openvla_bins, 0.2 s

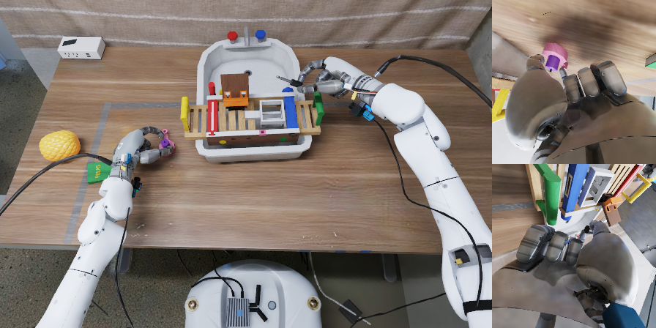R 139 -205 827, -76 26 59, -18 79 -58, 14, tips -45 -150 231, -44 -170 231, -20 -142 134, 1 -143 131, 21 -149 123. L -240 -62 953, 51 3 86, -60 -71 38, 42, tips -69 140 220, -68 192 221, -32 149 122, -11 150 120, 9 156 112. Camera 845, -1 -46 -89

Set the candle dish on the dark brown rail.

128 128 128 128 128 128 0 128 128 128 128 128 128 128 128 128 128 128 128 128 128 128 128 128 128 128 115 103 118 128 128 128 128 128 128 128 128 128 128 128 128 128 128 128
